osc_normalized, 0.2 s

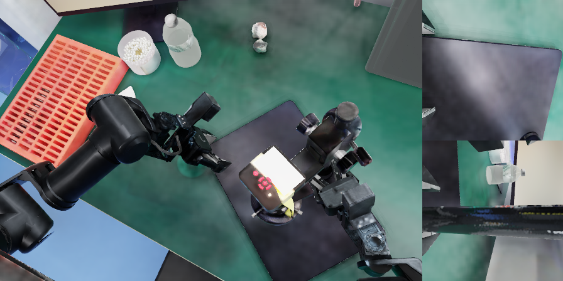R 452 -141 76, 67 72 -20, 73 -68 0, 45. L 399 83 25, 24 -47 -85, -59 -76 26, 83. Camera 222 -145 850, 22 30 -93, 40 -90 -19

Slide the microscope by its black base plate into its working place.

[-0.030, 0.010, 0.000, 0.004, -0.002, 0.049, 0.22, -0.065, 0.005, 0.001, 0.001, -0.002, 0.033, -0.53]
